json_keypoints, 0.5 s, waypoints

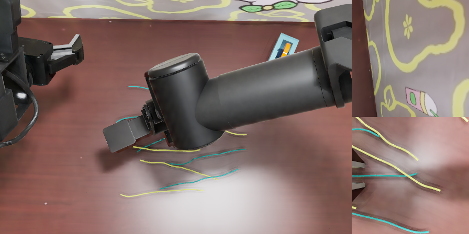R 333 6 21, 0 1 -100, 91 42 1, 21. L 462 223 218, 81 -12 -58, -15 -99 0, 107. Camera 135 3 842, 27 0 -96, 2 -100 1
{"right": {"points": [332.2, 5.0, 140.5, 314.1, -2.9, 20.4, 351.4, 14.1, 20.7]}, "left": {"points": [365.4, 237.6, 287.8, 452.8, 160.6, 218.3, 471.6, 285.8, 218.4]}}

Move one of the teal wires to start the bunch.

{"right": {"points": [333.0, 5.4, 130.4, 315.5, -2.2, 10.3, 351.7, 14.4, 10.6]}}
